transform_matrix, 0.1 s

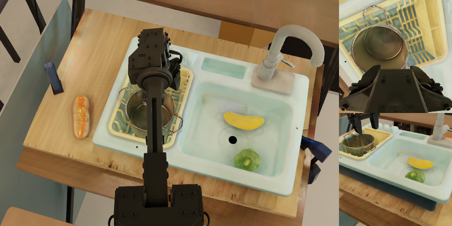R 339 103 109, -3 -11 -99, 94 -33 1, 46. Camera 4 -12 768, 41 13 -90, 30 -95 0
matrix: 0.330 0.944 -0.026 0.339 0.938 -0.331 -0.106 0.103 -0.108 0.010 -0.994 0.109; gripper: 0.046

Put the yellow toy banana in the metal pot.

matrix: 0.175 0.983 0.057 0.348 0.984 -0.172 -0.056 0.034 -0.045 0.066 -0.997 0.112
